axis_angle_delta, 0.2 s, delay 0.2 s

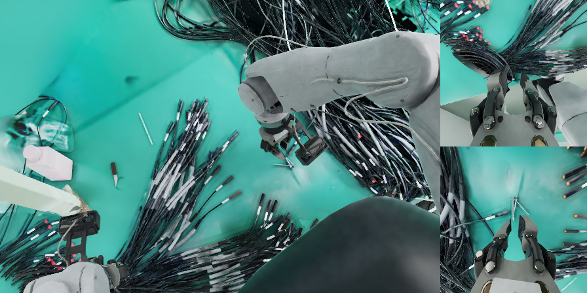R 351 -244 34, -38 -5 -92, -13 99 0, 14. L 319 221 178, 14 -6 -99, -35 -94 0, 22. Camera 208 35 1018, 23 -15 -96, -56 -83 0

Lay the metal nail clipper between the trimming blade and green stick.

right position: -0.3 -0.3 -2.2; rotation: -0.10 0.12 -0.99 1.6; gripper: 0.0
left position: 0.0 0.0 0.0; rotation: 0.90 -0.35 -0.26 0.1; gripper: 2.2
